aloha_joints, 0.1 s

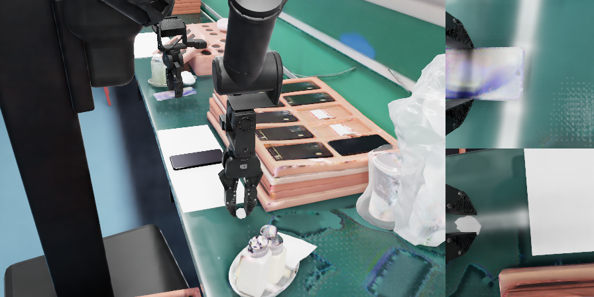R joints 33 -117 21 -139 -47 35 2, 185 -381 53, 0 -1 -100, 98 -21 0, 25. L joints -69 84 -101 -121 131 38 53, 244 338 52, 0 1 -100, 5 -100 -1, 69. Camera -153 -1071 674, 33 79 -51, 92 -39 0
[-1.206, 1.462, -1.770, -2.107, 2.288, 0.666, 0.928, 0.64, 0.574, -2.048, 0.369, -2.420, -0.823, 0.609, 0.034, 0.23]

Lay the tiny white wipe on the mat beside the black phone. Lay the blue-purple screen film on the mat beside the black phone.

[-1.169, 1.364, -1.795, -2.273, 2.311, 0.520, 1.073, 0.53, 0.657, -1.949, 0.157, -2.547, -1.006, 0.836, -0.093, 0.13]
